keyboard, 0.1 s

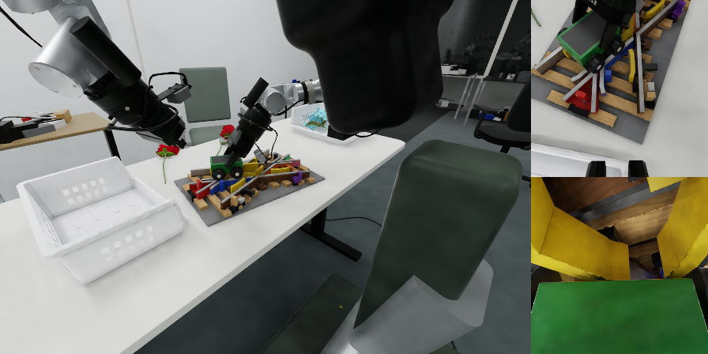R -133 351 772, -59 79 -13, 22 0 -98, 72. L -211 205 548, 33 79 52, 85 0 -53, 16. Camera 447, 0 48 88, 100 0 0

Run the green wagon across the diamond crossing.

R> a6 s1 x6 L> x1
